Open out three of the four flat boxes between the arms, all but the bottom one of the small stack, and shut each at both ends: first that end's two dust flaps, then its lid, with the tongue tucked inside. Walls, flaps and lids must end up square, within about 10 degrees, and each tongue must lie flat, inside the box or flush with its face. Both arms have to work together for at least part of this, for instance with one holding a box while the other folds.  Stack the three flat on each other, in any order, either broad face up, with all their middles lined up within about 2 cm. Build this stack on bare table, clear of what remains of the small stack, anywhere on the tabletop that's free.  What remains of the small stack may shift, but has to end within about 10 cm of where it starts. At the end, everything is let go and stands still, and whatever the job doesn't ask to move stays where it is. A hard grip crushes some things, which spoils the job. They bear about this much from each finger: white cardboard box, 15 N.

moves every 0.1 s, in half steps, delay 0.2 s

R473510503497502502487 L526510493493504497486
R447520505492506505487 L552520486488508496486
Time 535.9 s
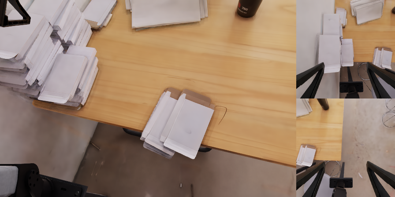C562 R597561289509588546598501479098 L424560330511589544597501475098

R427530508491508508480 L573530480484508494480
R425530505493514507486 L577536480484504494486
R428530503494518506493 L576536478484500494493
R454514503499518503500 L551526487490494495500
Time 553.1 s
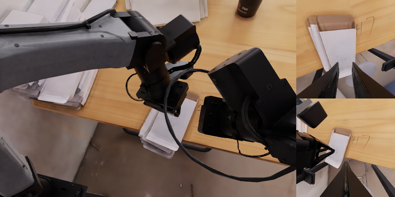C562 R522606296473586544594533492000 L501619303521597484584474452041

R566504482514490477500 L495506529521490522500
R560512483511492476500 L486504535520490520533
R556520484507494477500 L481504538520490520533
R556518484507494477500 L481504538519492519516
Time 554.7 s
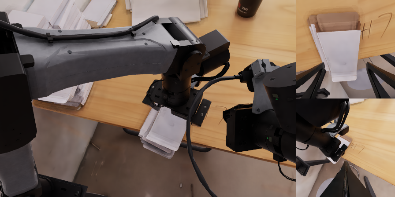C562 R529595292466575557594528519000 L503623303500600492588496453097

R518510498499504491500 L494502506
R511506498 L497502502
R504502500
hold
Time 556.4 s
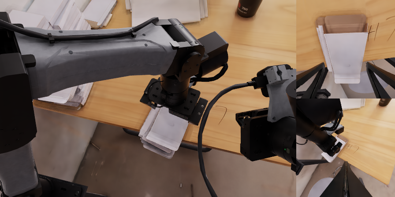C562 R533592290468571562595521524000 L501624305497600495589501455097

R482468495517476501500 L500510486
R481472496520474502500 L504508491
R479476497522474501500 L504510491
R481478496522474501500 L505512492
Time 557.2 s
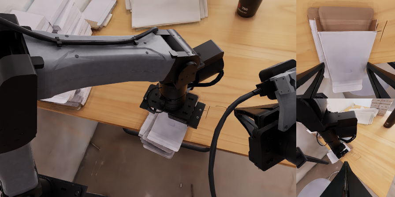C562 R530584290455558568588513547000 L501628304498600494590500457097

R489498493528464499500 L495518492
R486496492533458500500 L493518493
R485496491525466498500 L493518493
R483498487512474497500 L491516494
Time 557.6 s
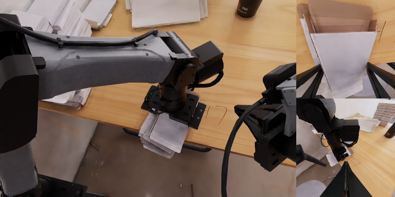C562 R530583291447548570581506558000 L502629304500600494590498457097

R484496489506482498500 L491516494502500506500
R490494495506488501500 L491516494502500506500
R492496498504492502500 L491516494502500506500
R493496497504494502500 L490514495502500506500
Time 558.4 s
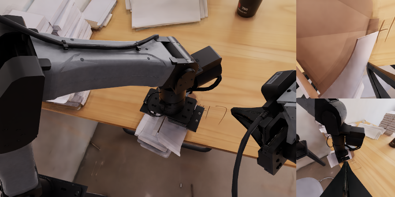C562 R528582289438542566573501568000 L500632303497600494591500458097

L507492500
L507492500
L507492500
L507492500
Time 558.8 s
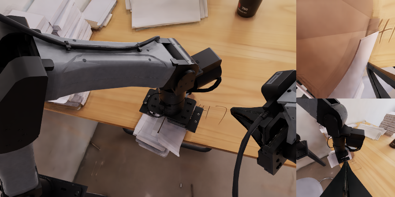C562 R528582289438542566573501569000 L500632303496600495591501458097

L507494500
L507494500
L506494501
L506494501
L506494501
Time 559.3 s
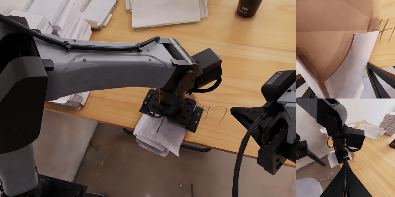C562 R528582289438542566573501569000 L500632303496600495591501458097

L506494501501500497495
L506494501499500498495
L506494501499500498495
L506494501501500497495
L502498499499500498495
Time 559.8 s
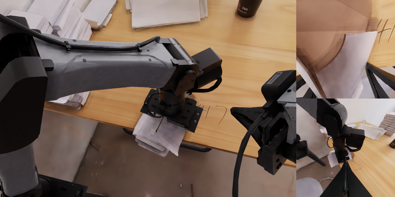C562 R528582289438542566573501569000 L500632303497600495591501458093

L500498500500500500495
L499498498500500500495
hold
hold
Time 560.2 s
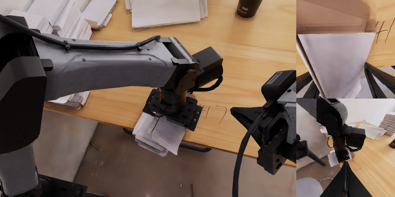C562 R528582289438542566573501569000 L501632303497600495591500458086

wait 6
R502494499 L500496500500500500495
R501488497 L500494500500500500495
R497482502 L500476500500500500495
R494476506 L499460503500500500495
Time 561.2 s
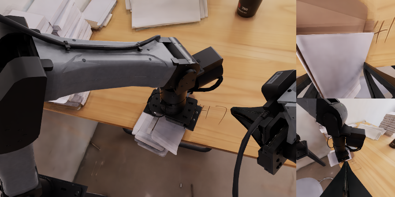C562 R528583289438542566573501568000 L501632303497600495590500457080

R487474513501500502514 L506448506498514489495
R480474517503500501508 L511442510495528477495
R478478521504500502505 L507430515490538473495
R476476522507500503500 L501424521487544473495
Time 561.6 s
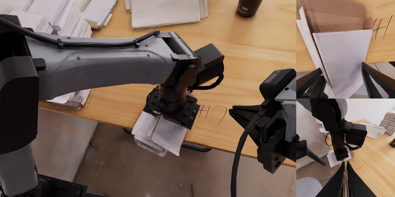C562 R528584290439544565573501568008 L500628302497600494589500455074

R476478522505500504508 L496426535486548471495
R475478521505498504506 L496432545487550468495
R475480521505498504509 L492444555486552466495
R472480520505498504506 L490452559487554465495
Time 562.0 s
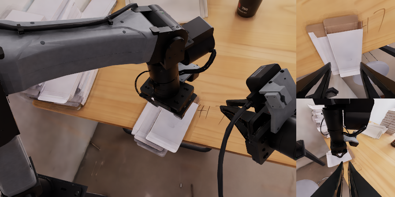C562 R526586294439545565574501568015 L499618306506599487579487440067

R472482520505498504509 L489468561487556465500
R472484520505500504506 L489484564486556466500
R473484522505500504509 L491506553482558469500
R474486519503500505506 L493518542481558470500
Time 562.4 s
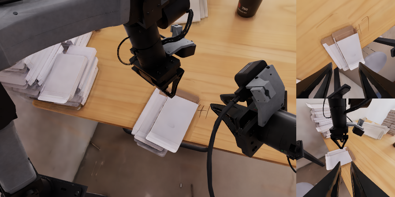C562 R522588297439545565573501568027 L496608318519596478558472424061

R475488521502500503509 L502516522498588463500
R472488520502498503506 L509512511518616453500
R471488521505498504508 L511508502531638447500
R471484521505498504506 L508508502536648444500
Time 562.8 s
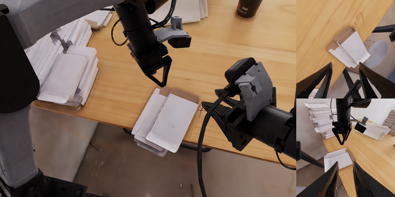C562 R520590300439545565574501568037 L494609324521593469530463412061

R474482519 L507510503538652445500
R477482517 L505510504540654444500
R474474519502500503500 L505510504528612458500
R474472519501500502500 L505510504513570473500
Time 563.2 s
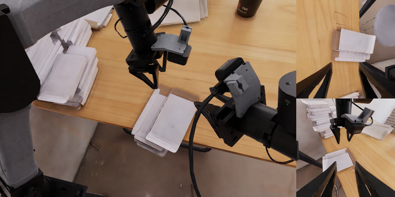C562 R518593302439546565573501568044 L496609324522593470458482411061

R472472520500498500500 L505510504502534485500
R476478518499498498500 L506510506498518489500
R475482516498498497500 L505512504496508493500
R475482516498498497500 L504514502494504494500
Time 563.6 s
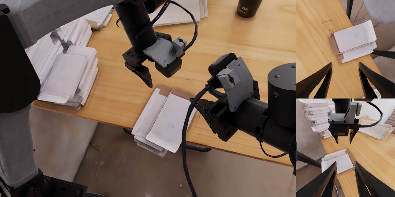C562 R516593305440548564574501568044 L497608325523593472426498433061

R478478514 L502512503493500497500
R480476510 L501510502
R483474506 L501506502
R484474505
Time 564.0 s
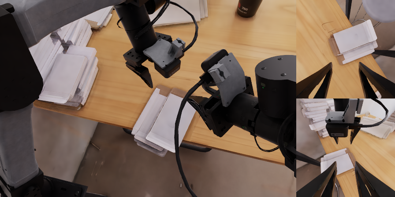C562 R515594306442551563574501567044 L497610325524592470424498434061

R484474505
R484474505
R488480503
R494490502
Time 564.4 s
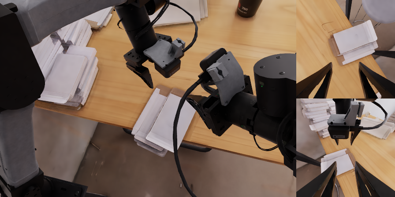C562 R514593307441551563573501568044 L497610325525592469425498434061

hold
hold
hold
R508492490 L498500501486456516511
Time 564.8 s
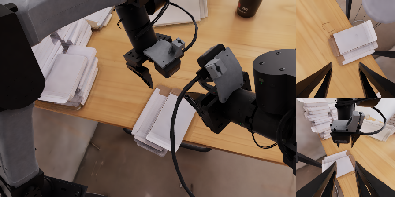C562 R513591307441550563573501568044 L497610325525592469425498434061

R516486480501500502500 L498500501473414532511
R529468467505500504500 L498500501461378543519
R540456458509500506500 L500500500458362550514
R546460449507500507500 L500500500455352552519
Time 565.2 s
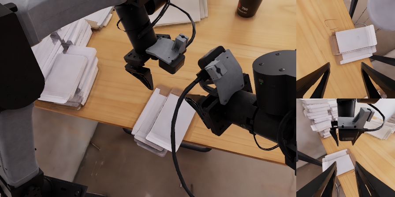C562 R514590305441551563573501568044 L497610325524592468448484416079

R551478446503500505500 L500500500453348553513
R550488445502498503500 L504502488470376545506
R548488446 L507504474487404539500
R538492455502496503500 L507506455501428535500
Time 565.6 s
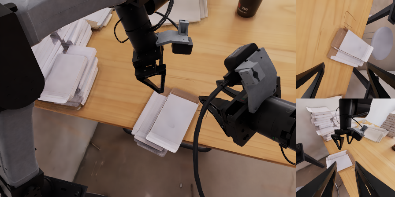C562 R520581298440545566574500567044 L495610325524591466510463408097

R529498463505496504500 L511496436510442531500
R516512473 L513490435515448528500
R510526482496494498500 L509494440518448529500
R505530490495496496500 L505508445519448530500
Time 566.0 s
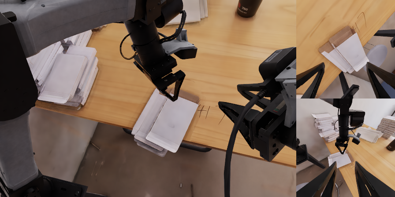C562 R526575292439541568575500567044 L498614318520594471548465420097

R505530492495496496500 L501516450518452529500
R505528492 L496508467517462523500
R505528492 L493506481518466517500
R503522493 L494506490519470514500
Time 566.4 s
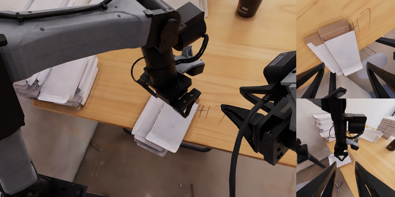C562 R526576292439541567574501567044 L501617307511597479568478430097

R502512496 L493510488516474514500
R501504497 L494506487515478512500
L494506490514482510500
L493508493515482512500
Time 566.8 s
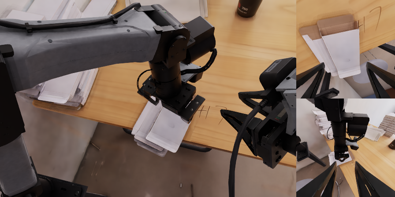C562 R527579291438543566573501568044 L501620305506599485579486440097

L491512496516480514500
L491516496515478516500
L489518498513480518500
L490518499511486514500
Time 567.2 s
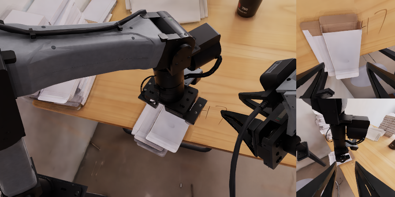C562 R527579291438543566573501568044 L502621303503599490585492448097

L490514499509492511500
L490508499508496509500
L492508498507498507500
L492508498507500507500
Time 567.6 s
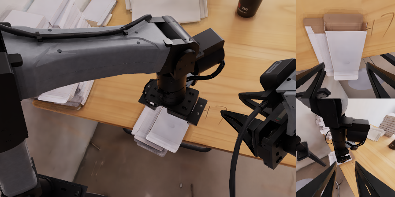C562 R527579291438543566573501568044 L501622303500600492588496453097

L493508497504502507500
L492508498
L494506499
L494504499
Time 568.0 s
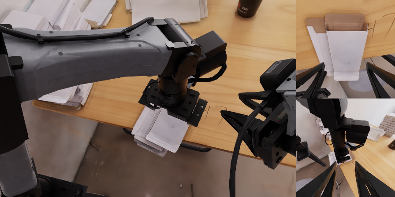C562 R527579291438543566573501568044 L501622303498600495588499453097

hold
hold
hold
L502508496
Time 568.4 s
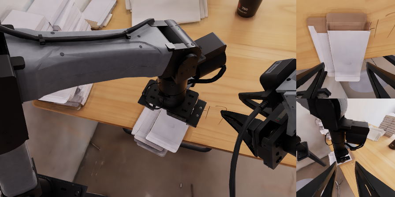C562 R527579291438543566573501568044 L500623303497600495588500453097

L503514493
L504524491
L507526493
L508518495
L506516498
L506514501
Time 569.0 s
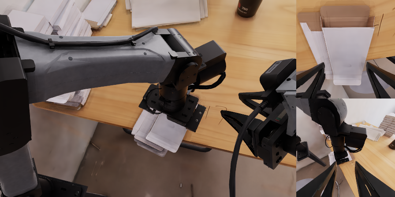C562 R527579291438543566573501568044 L500627302496600495588501452097

L504516500
L503516501
L506516501
L506512501
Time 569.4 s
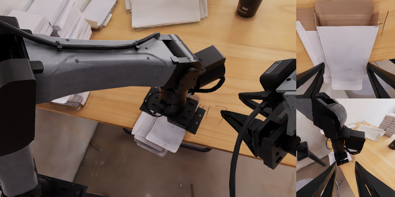C562 R527579291438543566573501568044 L500630302496600495588501453097

L503510501
L503506501
L506504501
L507500503
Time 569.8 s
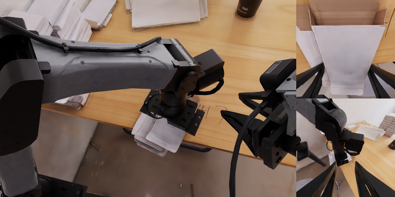C562 R527579291438543566573501568044 L500632301496600494588501453097

L507500503
L507498503
L507498503
L506498501
L506498501
hold
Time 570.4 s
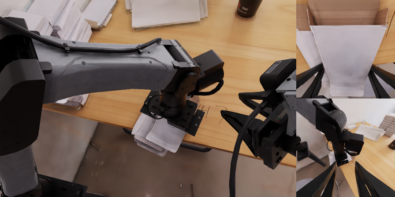C562 R527579291438543566573501568044 L500632302496600495588501453097

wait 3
L503498501501502497495
L503498501501502497495
L500498500500502500495
L499498498500502500495
L499498498500502500495
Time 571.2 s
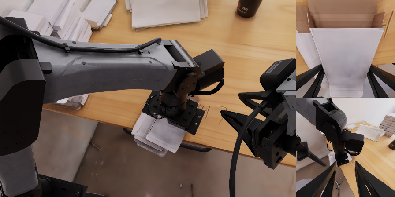C562 R527579291438543566573501568044 L501632302497600495588500453092

L499498498500502500495
L499498498500502500495
hold
hold
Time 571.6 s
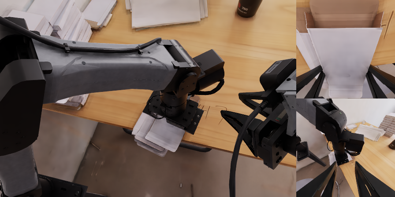C562 R527579291438543566573501568044 L501632302497600495588500453087

hold
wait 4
R503498498 L499496498500500500495
R506498494 L499494498500498500507
R500502500 L500476500
